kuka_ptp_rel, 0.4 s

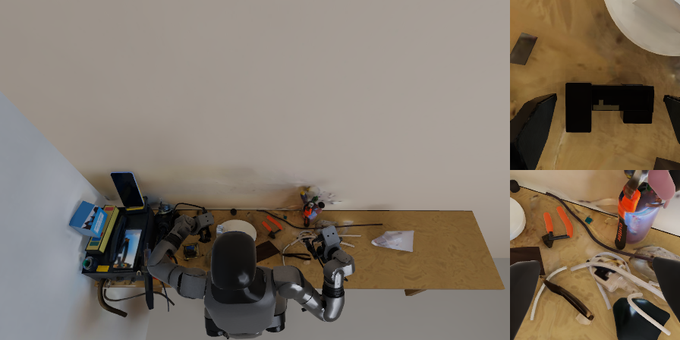R joints 16 -39 -71 -49 15 77 83, 165 -276 183, 75 33 -56, 36 -93 -7, 82. L joints -41 58 -41 4 -13 37 -56, 275 155 16, 11 -40 -91, -95 -31 2, 81. Camera -189 -39 1224, 53 -2 -84, -6 -100 -1

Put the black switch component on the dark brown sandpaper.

L: PTP_REL {A1 0.02, A2 -0.06, A3 0.09, A4 -0.03, A5 -0.02, A6 0.13, A7 0.01}
L: GRIP(78.0)
